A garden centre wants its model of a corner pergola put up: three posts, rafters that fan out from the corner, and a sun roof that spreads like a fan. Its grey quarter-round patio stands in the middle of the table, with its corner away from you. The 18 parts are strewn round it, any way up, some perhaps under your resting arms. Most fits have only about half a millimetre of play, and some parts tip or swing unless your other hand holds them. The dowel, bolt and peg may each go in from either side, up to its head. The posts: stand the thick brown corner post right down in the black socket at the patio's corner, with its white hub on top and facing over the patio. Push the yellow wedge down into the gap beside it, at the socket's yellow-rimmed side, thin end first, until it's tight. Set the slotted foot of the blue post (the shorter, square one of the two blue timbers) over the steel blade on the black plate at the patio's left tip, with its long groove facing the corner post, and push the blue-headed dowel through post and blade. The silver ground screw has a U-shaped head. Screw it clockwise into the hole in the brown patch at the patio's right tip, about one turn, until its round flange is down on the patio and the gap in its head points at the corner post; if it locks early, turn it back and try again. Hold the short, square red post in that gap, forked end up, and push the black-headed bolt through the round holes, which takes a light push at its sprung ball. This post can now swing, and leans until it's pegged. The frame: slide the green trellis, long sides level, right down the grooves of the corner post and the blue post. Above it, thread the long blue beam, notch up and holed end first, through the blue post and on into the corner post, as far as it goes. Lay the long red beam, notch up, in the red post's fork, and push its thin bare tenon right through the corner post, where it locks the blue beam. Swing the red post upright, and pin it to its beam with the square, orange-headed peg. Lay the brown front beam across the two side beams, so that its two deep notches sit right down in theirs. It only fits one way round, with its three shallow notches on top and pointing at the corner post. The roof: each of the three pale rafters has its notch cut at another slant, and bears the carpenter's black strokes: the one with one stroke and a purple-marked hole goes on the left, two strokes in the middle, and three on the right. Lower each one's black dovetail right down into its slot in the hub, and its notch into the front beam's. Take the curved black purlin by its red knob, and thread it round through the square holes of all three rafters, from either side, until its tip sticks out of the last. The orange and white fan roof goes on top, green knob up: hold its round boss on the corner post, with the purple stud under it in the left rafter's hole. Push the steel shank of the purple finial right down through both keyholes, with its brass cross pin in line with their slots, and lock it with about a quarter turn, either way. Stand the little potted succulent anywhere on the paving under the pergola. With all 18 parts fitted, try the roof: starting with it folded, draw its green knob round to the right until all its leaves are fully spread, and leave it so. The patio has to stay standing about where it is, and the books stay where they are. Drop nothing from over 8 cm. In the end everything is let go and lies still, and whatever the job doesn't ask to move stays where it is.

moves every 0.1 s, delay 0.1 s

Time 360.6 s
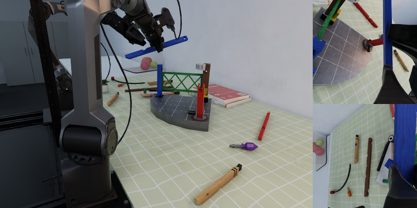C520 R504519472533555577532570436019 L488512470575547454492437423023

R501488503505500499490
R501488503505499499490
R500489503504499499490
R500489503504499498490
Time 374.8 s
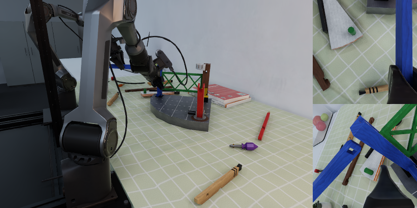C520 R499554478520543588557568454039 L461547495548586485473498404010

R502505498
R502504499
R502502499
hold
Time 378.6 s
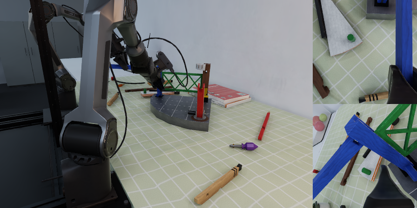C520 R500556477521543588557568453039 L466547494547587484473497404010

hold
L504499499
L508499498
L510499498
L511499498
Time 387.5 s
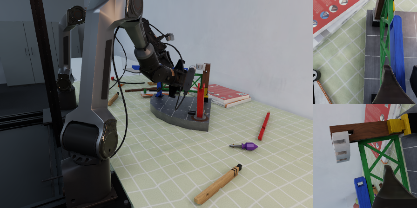C520 R533552460558535573474593476031 L517543480561577482473498404024

L504507498
L505508498
L503506499
L502503500
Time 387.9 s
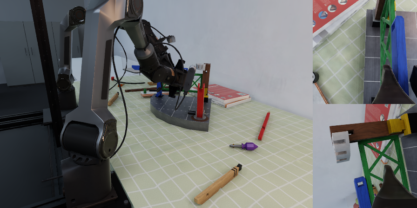C520 R533552460558535573474593476031 L519544479561577482473498404024

hold
hold
hold
hold
L500499500501500499476
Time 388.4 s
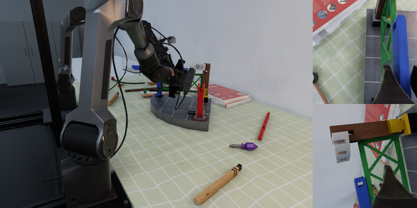C520 R533552460558535573474593476031 L519545479561577482473498404024

L500499500501500499476
L499500500500500500490
L498500500500500500491
L498500500500500500491
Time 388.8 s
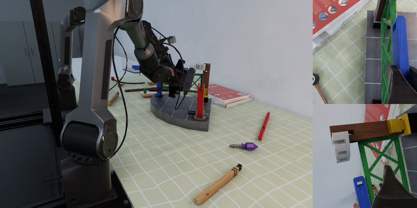C520 R533552460558535573474593476031 L519545479561577482473499404010

L498500500500500501491
hold
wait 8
L505500498
L510499497
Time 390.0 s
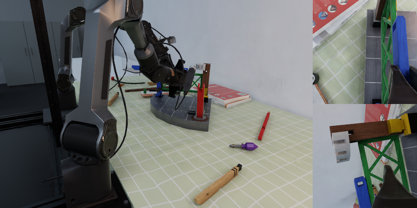C520 R533552460558535573474593476031 L519545479561577482473499404010

L515499495
L518499495
L518499495
L518499495500500498491
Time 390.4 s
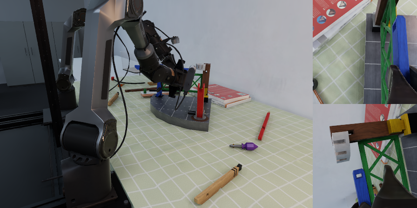C520 R533552460558535573474593476031 L523545478560578482473498404010

L513499497
L512499497
L513499498
L513499498
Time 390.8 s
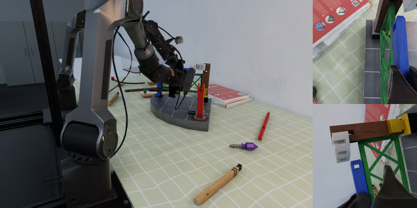C520 R533552460558535573474593476031 L527545477561577482473499404010

L509499498
L508499498
L508500497
L510499497
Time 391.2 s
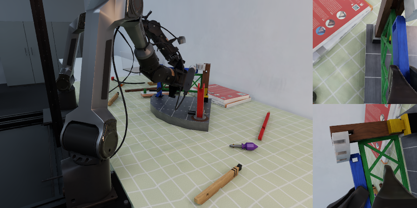C520 R533552460558535573474593476031 L530545476561577482473499404010

L510499497
L507499498
L504499499
L503500499
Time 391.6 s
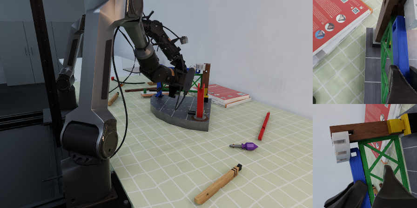C520 R533552460558535573474593476031 L532545475561577482473499404010

L503500500
L502499500
hold
hold
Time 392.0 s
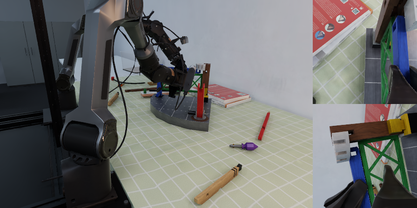C520 R533552460558535573474593476031 L532545475561577482473499404010

L503500500
L505500500
L506500499
L506500499
L505500498
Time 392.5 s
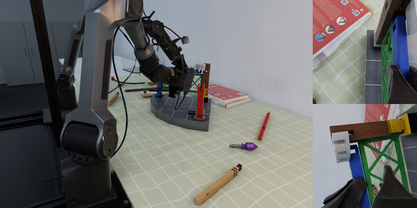C520 R533552460558535573474593476031 L534545475561577482473499404010

L505500498
L505500498
L506500498
L506500498
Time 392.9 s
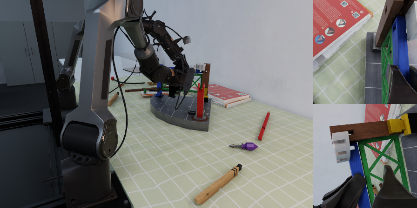C520 R533552460558535573474593476031 L535545475561577482473499404010

L506500498
L504500499
L502499499
hold
